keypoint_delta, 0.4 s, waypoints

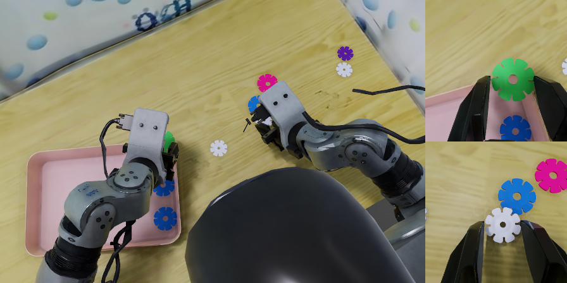R 99 680 234, -39 77 51, 80 1 60, 30. L -87 645 182, 14 76 63, 98 -1 -21, 40. Camera 713, 0 96 28, 100 0 0

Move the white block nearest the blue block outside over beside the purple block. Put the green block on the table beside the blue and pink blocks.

R565506579550502543558501506 L569527585543503453570503492
